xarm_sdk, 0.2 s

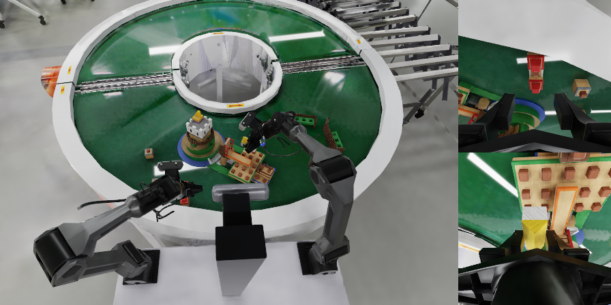R 426 -94 110, 28 40 -87, -83 56 -1, 31. L 210 166 123, 41 -1 -91, -4 100 -3, 50. Camera -181 28 920, 57 -4 -82, -5 -100 1
right.set_servo_cartesian([426.2, -93.7, 109.8, -179.4, 29.5, -124.0])
right.set_gripper_position(307)
left.set_servo_cartesian([210.5, 165.8, 123.1, -178.1, 23.9, -176.9])
left.set_gripper_position(502)

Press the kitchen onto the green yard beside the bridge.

right.set_servo_cartesian([418.4, -90.8, 93.6, -180.1, 29.0, -123.2])
right.set_gripper_position(0)
left.set_servo_cartesian([210.4, 165.7, 123.3, -178.1, 24.0, -177.0])
left.set_gripper_position(506)
